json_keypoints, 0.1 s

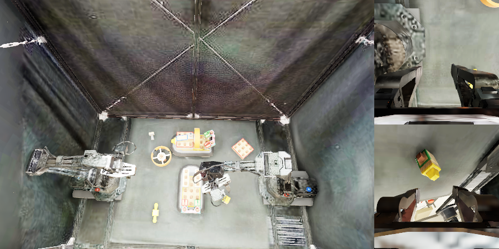R -58 -159 109, -45 -53 -72, 38 -84 39, 52. L -2 334 200, 0 -1 -100, 0 -100 1, 45. Camera -219 19 1228, 44 2 -90, 3 -100 0
{"right": {"points": [-4.8, -95.3, 195.1, -72.0, -129.0, 94.8, -44.8, -189.9, 123.2]}, "left": {"points": [-1.3, 334.9, 320.2, -1.7, 301.1, 200.5, -1.5, 366.5, 199.9]}}

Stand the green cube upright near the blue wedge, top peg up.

{"right": {"points": [-6.5, -86.2, 196.6, -78.3, -126.1, 101.8, -38.4, -183.1, 123.6]}, "left": {"points": [-1.0, 335.0, 320.1, -1.5, 300.8, 200.4, -1.2, 366.8, 199.7]}}
